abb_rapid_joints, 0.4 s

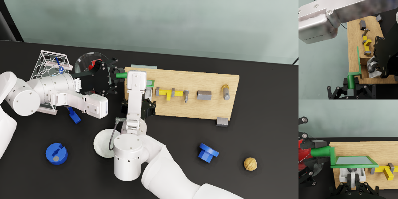R joints 69 1 -96 -59 102 2 -57, 632 52 104, 83 3 -55, 3 -100 0, 8. L joints -58 29 53 -52 6 -26 -37, 656 108 174, 53 -74 -42, -64 -3 -76, 16. Camera 192 -28 1007, 44 6 -90, 13 -99 0
T_ROB_R: MoveAbsJ [68.7,1.4,-95.7,-58.8,101.5,2.2,-56.5], vmax, fine, tool0;
T_ROB_R: g_MoveTo 7.6;
T_ROB_L: MoveAbsJ [-57.5,28.6,53.1,-52.1,5.8,-25.6,-37.4], vmax, fine, tool0;
T_ROB_L: g_MoveTo 15.9;

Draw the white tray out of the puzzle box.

T_ROB_R: MoveAbsJ [67.8,10.0,-95.8,-80.1,98.4,-1.3,-68.1], vmax, fine, tool0;
T_ROB_R: g_MoveTo 0.0;
T_ROB_L: g_MoveTo 12.9;
